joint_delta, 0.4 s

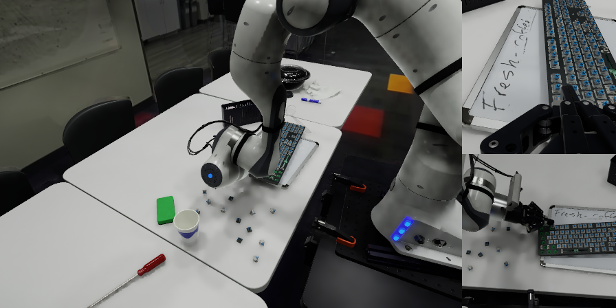R joints 6 49 -1 -119 -80 116 -18, 473 -149 70, 2 -89 -46, -100 -6 7, 2. Camera 154 567 689, 41 -68 -60, -87 -50 -2

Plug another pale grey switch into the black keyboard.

R501521500515498503508498
